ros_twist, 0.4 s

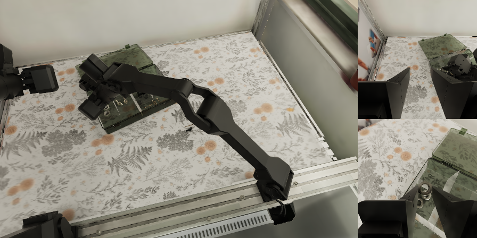R 422 175 80, 43 48 -77, 75 -66 0, 18. L 352 300 282, 74 -1 -67, -2 -100 -1, 35. Camera -119 7 716, 52 -12 -84, -23 -97 0

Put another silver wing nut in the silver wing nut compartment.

right_twist: {linear: {x: -0.002, y: 0.003, z: -0.052}, angular: {x: 0.00, y: 0.00, z: 0.00}}
right_gripper: {position: 0.000}
left_twist: {linear: {x: 0.000, y: 0.000, z: 0.000}, angular: {x: 0.00, y: 0.00, z: 0.00}}
left_gripper: {position: 0.035}
